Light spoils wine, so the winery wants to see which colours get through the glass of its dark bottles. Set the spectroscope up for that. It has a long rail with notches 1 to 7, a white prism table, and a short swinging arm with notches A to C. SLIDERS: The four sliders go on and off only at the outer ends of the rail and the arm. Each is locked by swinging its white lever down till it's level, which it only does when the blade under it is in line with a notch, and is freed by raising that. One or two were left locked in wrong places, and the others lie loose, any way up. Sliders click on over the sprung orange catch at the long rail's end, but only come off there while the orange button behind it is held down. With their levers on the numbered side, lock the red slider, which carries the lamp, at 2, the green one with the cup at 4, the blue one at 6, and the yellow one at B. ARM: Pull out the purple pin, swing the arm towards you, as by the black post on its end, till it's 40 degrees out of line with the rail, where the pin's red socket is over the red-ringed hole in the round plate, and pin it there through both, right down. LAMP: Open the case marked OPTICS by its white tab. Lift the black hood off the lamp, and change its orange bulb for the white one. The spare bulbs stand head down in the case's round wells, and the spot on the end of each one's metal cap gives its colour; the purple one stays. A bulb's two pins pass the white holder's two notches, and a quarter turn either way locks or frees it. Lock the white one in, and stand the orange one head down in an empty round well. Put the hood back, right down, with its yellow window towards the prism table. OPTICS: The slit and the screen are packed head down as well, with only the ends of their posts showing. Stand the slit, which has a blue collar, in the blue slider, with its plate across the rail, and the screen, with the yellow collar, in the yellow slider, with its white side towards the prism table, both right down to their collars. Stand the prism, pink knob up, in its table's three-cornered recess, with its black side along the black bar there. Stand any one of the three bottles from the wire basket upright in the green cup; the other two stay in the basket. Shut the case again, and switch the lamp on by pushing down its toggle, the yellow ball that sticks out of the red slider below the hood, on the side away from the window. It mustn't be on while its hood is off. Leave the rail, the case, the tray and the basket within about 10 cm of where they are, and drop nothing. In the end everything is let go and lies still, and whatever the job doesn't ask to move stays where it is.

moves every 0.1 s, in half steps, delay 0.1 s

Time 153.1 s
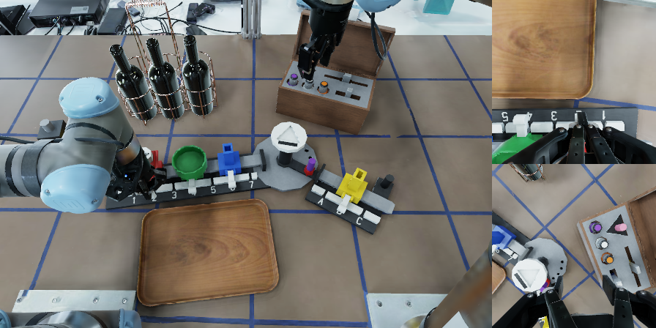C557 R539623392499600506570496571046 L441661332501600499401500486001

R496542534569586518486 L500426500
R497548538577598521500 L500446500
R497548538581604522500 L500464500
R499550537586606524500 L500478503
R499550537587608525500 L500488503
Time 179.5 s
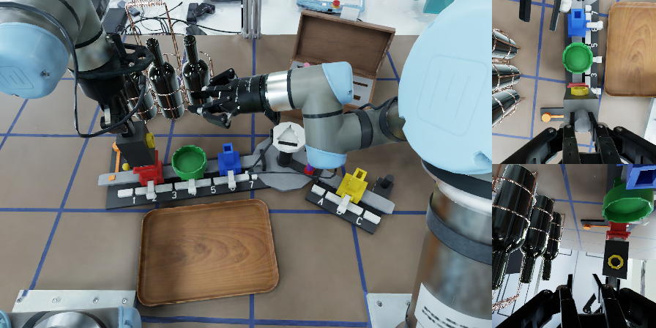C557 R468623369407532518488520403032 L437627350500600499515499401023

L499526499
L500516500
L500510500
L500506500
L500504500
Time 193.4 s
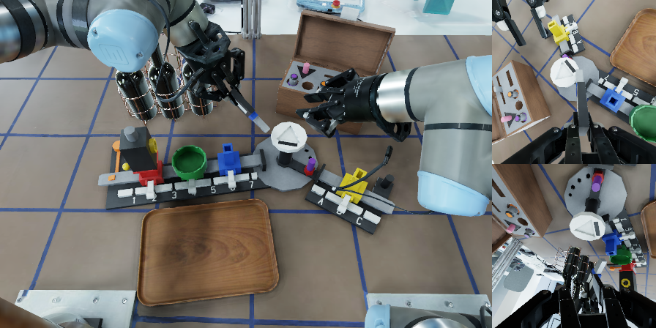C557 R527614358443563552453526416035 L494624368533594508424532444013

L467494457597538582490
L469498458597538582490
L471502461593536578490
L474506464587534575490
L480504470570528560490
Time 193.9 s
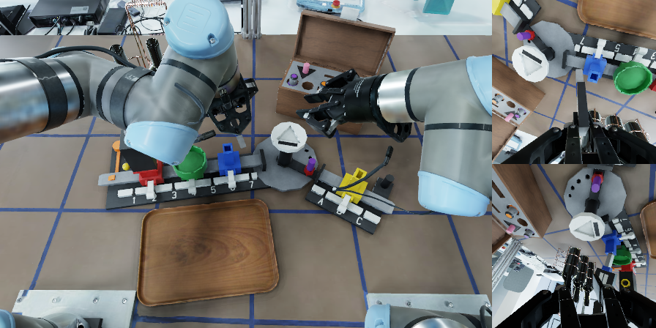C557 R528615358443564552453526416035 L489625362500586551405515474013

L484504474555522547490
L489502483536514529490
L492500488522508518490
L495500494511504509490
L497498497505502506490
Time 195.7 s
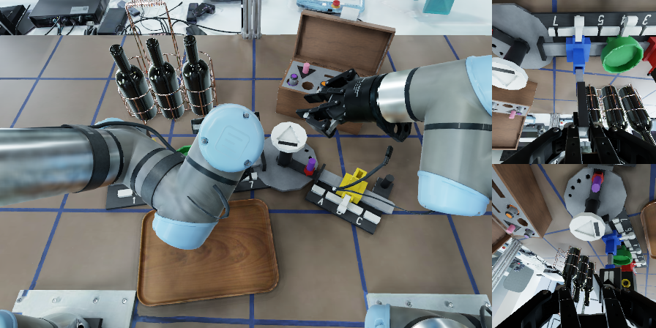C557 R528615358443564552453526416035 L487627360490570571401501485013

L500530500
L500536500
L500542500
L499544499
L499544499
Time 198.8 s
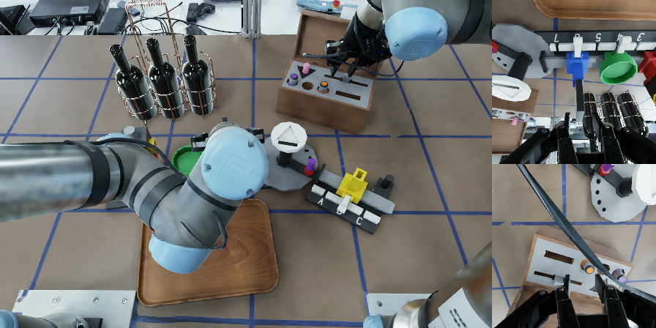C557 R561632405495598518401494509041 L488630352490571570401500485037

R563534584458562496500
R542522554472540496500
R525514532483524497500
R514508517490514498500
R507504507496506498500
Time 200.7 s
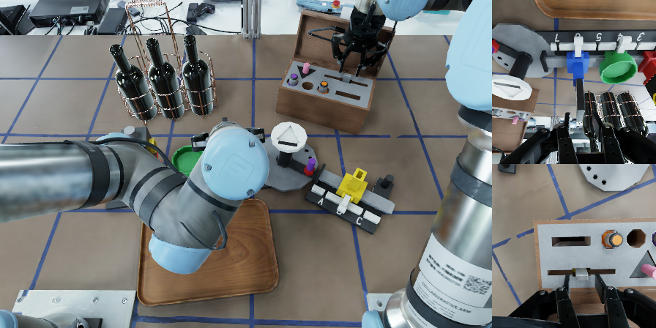C557 R569644416500600500407500536041 L488630352490570570401500485037

R500532500
R500518500499500501460
R501508499499500501460
R500504497499500501460
hold
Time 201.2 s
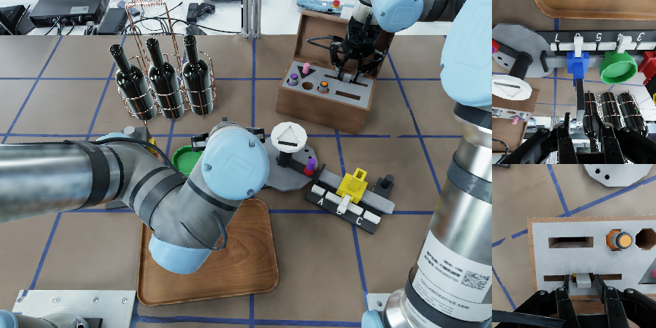C557 R570649416500600500407500536030 L488630352490570570401500485037

R499502499500500500470
R499502499500500500479
R499502499500500500479
R499492499500500500479
R499482499
R499464499
R499444499
R499414501
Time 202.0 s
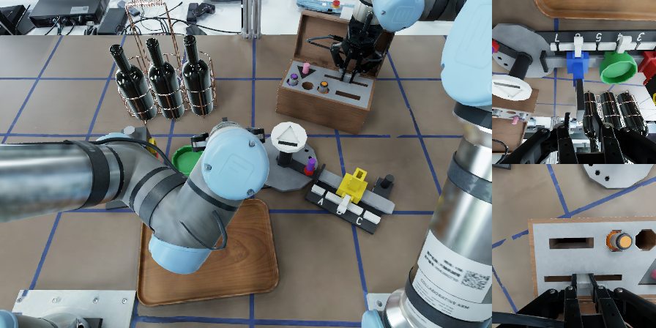C557 R569648416500600499407500536021 L488630352490570570401500485037

R500394503
R500378503
R499368501
R500382500
R500398500
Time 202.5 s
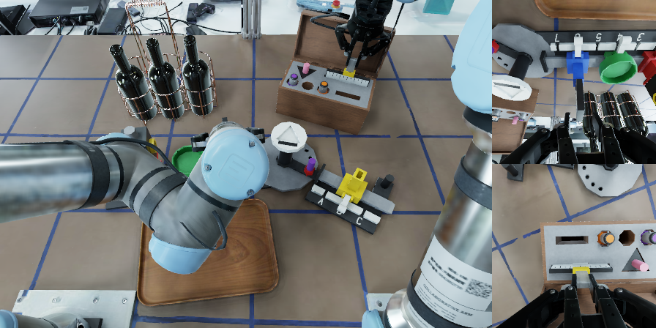C557 R570632416500600499407500536021 L488630352490570570401500485037

R500428500
R500452500
R499470501
R499482501
R499488501
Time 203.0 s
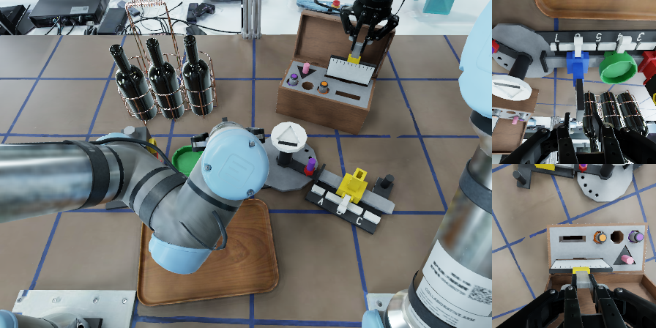C557 R570623416500600499407500536021 L488630352490570570401500485037

R499494501
hold
hold
R500504500
R500506500
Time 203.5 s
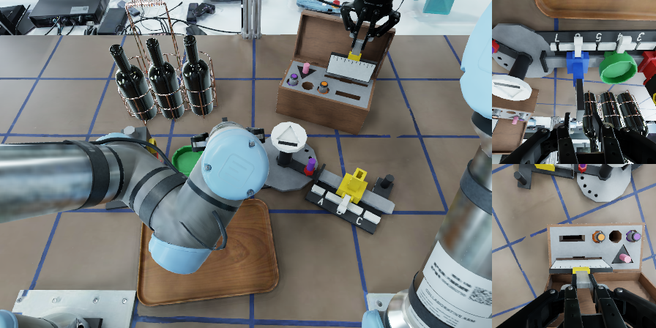C557 R569622416500600500407500536021 L488630352490570570401500485037

R500506500
R501506499
R501504499
hold
hold
hold
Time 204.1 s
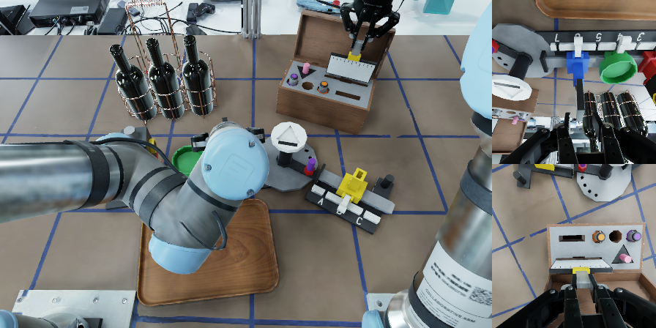C557 R569623416500600500407500536021 L488629352490570570401500485037

hold
R497492489501498507490 L500490492
R495480477504494516490 L502480482
R489452445512484539490 L511460476488492481500
R483420417520476559490 L516442474477484464500
R477408379527466579490 L529424478459470439500
R470404349533458596490 L534410484446460419500
R464424322537454606490 L539400488438452405500
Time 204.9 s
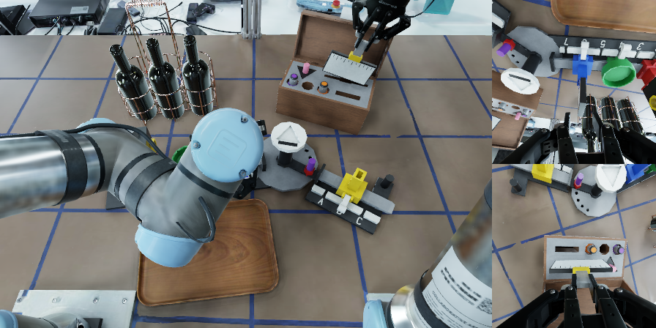C557 R568614404473596505407472524021 L491622349497579561404515477037

R462444302539454611490 L543392490431448398500
R461460292541454613490 L547396491431448398500
R459472288542456614490 L550402494432448399500
R462478297541460610490 L565424496434450400500
R465480302538462607490 L578442498435450402500
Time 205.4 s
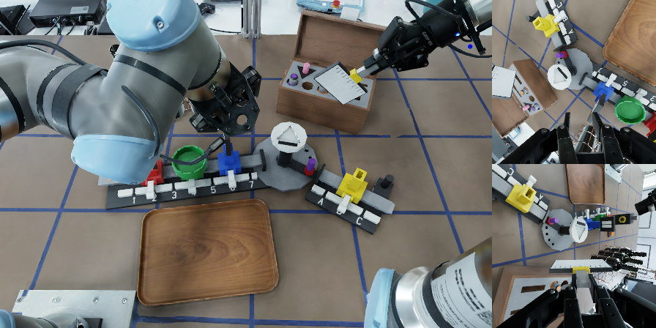C557 R562609374424564505435424494021 L498609347530589534431545443037

R471482335533468590490 L593462500432450399500
R474482362528474576490 L606474502429448396500
R482482402520482556490 L613484503427446393500
R488486440512490536490 L616488503425446392500
R494490467507496519490 L620502505435452405500
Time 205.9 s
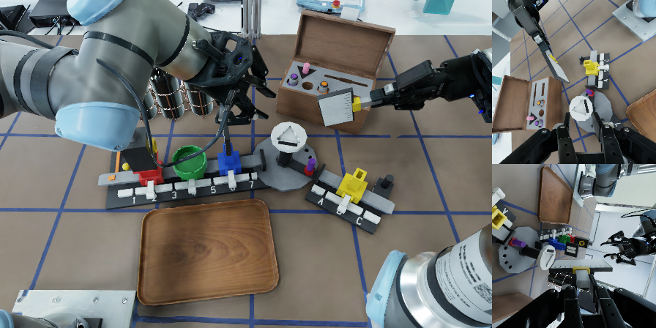C557 R559607353405530499471407476021 L513604348568571519477545414037

R498494486503498509490 L623514508444460418500
R499498493 L606522507461474444500
L589528504474486464500
L559522502485494481500
L537516498493498490500
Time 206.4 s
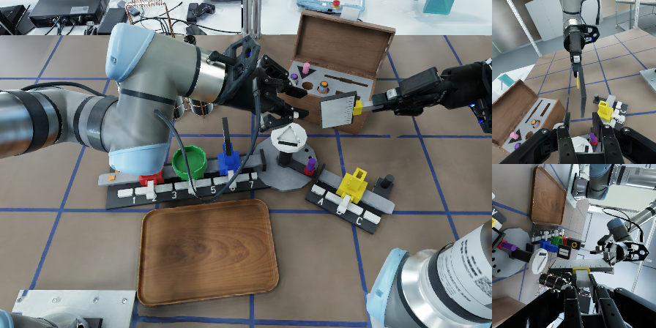C557 R558606351404527499475407474021 L529606349585549518505527404037

L520508501
L511504500
L506502500
L504502502
hold
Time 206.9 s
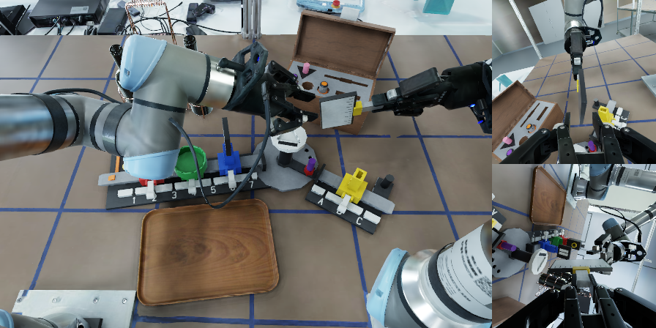C557 R558606351404527499475407475021 L531607349586548518506526403037

hold
hold
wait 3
L510506499497498500500
L523514498
L542526501
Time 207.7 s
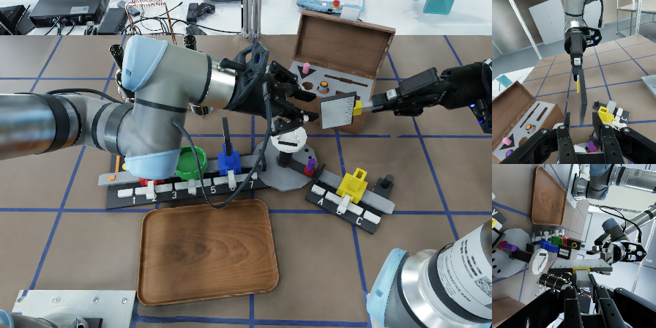C557 R558606351404527498474407475021 L532608349586548517506525403037

L558536506496498501500
L558534509
L552530509
L537522507
L523514503
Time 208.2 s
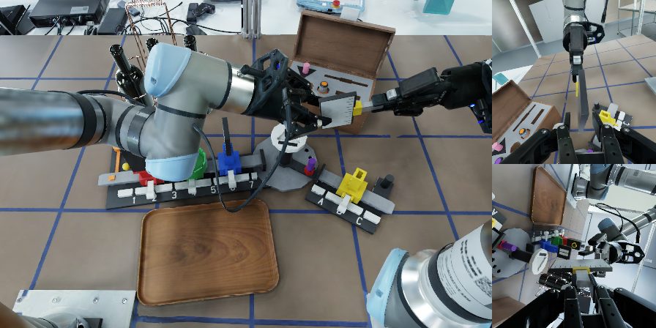C557 R558606351404527499474407475021 L540612350586548517506523403037

L513508502500498500464
L506504500500498500464
L503502500500500500464
hold
L500500500500500500475
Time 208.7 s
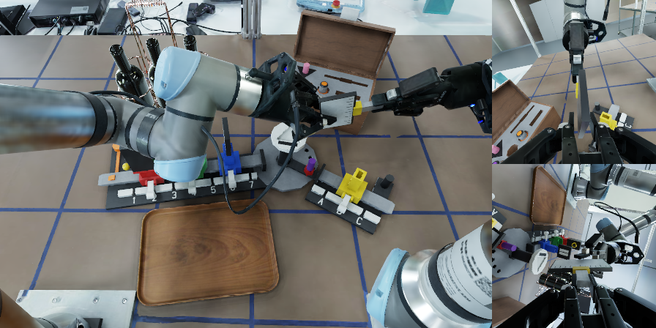C557 R558606351404527499474407475021 L541613350586548518507523403011

L499500501500500500490
L497500500500500500492
L497500500500500500492
R500500500500500500520 L499500499500500500492
R501500501500500500520 L499500499
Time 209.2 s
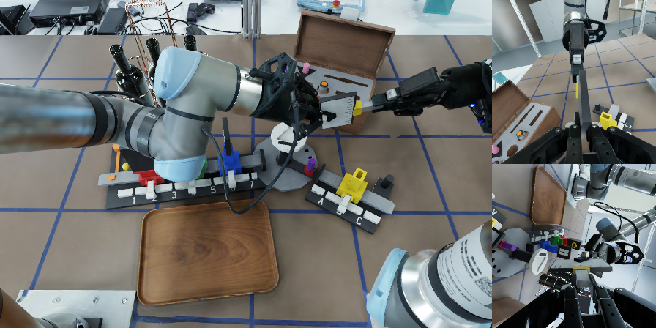C557 R558606351404527499474407475021 L541613350586548518507523403009

R508498500500500500520
R517494500500500500520
R545488501500500500518 L490494498
R569482501 L480486497
R576478508500500494500 L473482495504502502492
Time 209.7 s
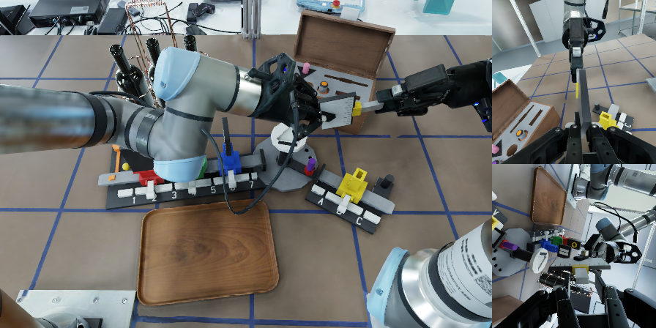C557 R561605351404527499474407474041 L541613350586548518507523403009

R575474515500500486500 L468480492507502502492
R540478534502500470500 L478486491514506506492
R507482548501500458500 L489492491521508511492
R465482574502498432500 L507502490542516521492
R434482596503498412500 L521510491559524530492
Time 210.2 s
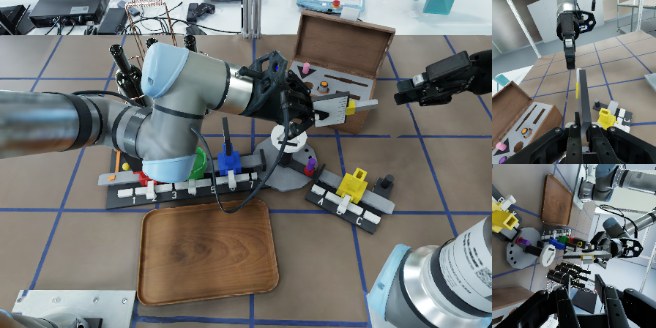C557 R568602355408540498462411474040 L537611349585550519504530405009

R412480613504498394500 L540520487584536545492
R397476627506498384500 L553524486603546557492
R391472636509498379500 L563528482614556568492
R386468641509500376500 L567530481621562576492
R388468638511500380500 L570534481621566581492
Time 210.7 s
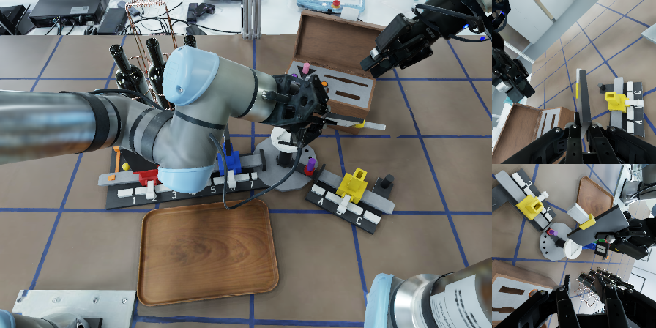C557 R555600372445584495421446471040 L544615347575560528472567431009

R393468634512500384500 L571534479619570586492
R411474609511500407500 L571534479615574592492
R428480587509500425500 L571534479612576595492
R452486557507500452500 L571534479606578601492
R469492534504500472500 L573534478602580605492
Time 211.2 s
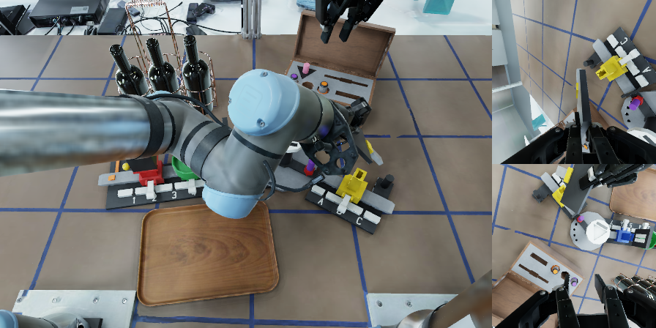C557 R542596389493600499405493469040 L554620344557569544424565495009

R484498518502500484500 L569532479592576603492
R491500508500500492500 L567528481583572600492
R496502504 L554522485566558581492
L543518487552544564492
L530512491533530541492
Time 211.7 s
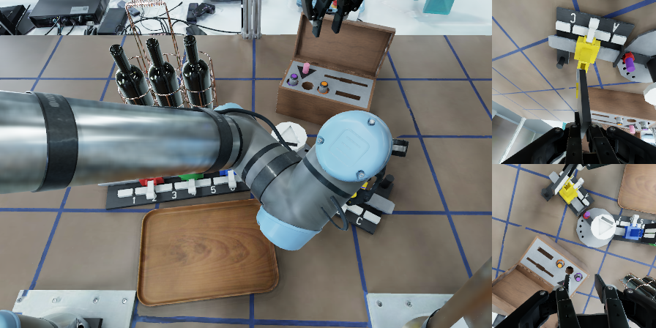C557 R540596391500600500405500469040 L563625342540571557412513545009

L519508493521518525492
L511504497510510513492
L507502499504504507492
L506500500
L504500499
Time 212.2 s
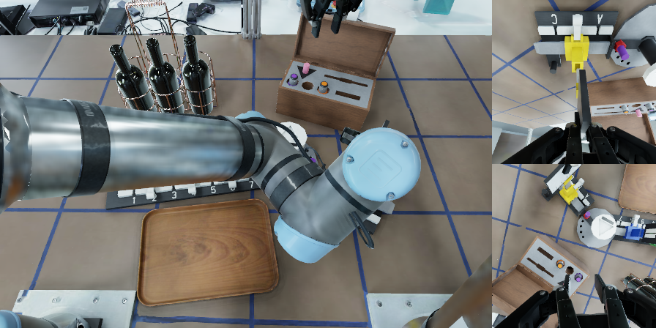C557 R539596391501600500405501469040 L565625341537571560415500552009

L504500499
hold
hold
hold
hold
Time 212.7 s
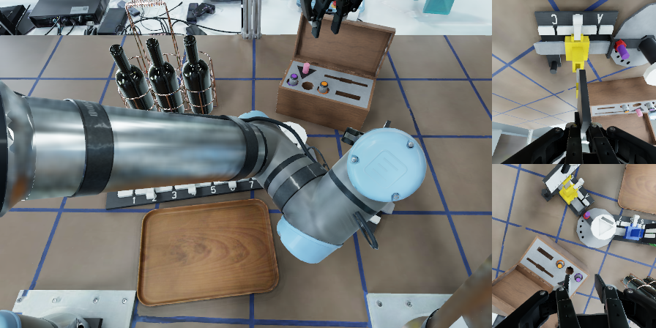C557 R539596391500600500405500469040 L565625341537571561415500552009

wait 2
L499504499
L499510496
L499514496
L499520496
L500522497
L499522499
L499528499
L499532499
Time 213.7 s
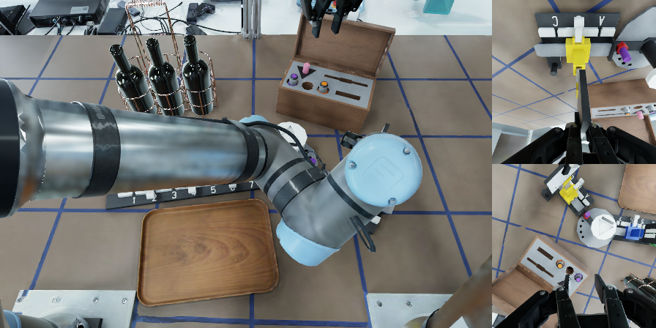C557 R540596391500600500405500469040 L565628340537571560415500552009

L499538499
L499542499
L499544499
L499544499
L500538500
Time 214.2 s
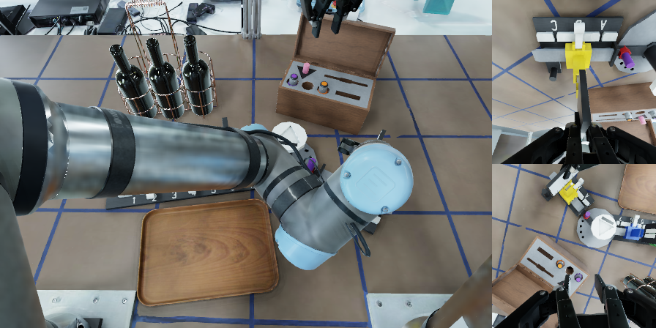C557 R539596391500600500405500469040 L565633340537571560415500552009

L500532500
L500522500
L499514499
L499508499
L499504499
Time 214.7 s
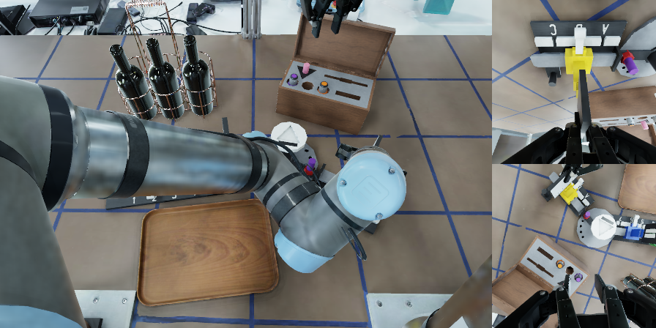C557 R539596391500600500405500469040 L565637340537571560415500552009

hold
hold
hold
L499502499501500499524
L499502499501500499524
L496494496500500500524
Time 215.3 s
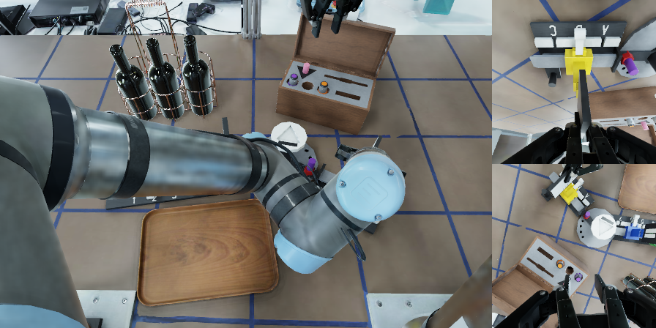C557 R539596391500600500405500469040 L565638340537570561415500552009

L493488490500500500524
R501512507500504500500 L481462471500500500516
R502522517500510500500 L470436454
R503552544500526500500 L452396441497500500500
R505580569499538501500 L437364433
